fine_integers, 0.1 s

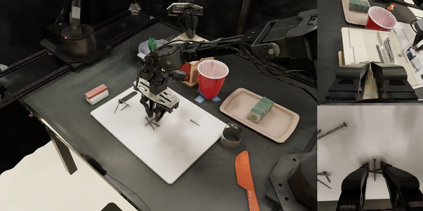R -75 -7 17, -1 1 -100, -4 -100 -1, 21. L 243 97 124, -42 -70 -58, -90 25 35, 0. Camera -473 -381 619, 52 47 -71, 67 -75 0
-7493,-728,1704,-31341,557,146,2122,24259,9748,12374,14841,-16344,3247,0

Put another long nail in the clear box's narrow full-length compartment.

-7493,-728,1704,-31341,557,146,0,23887,9949,11664,14856,-16448,2999,0
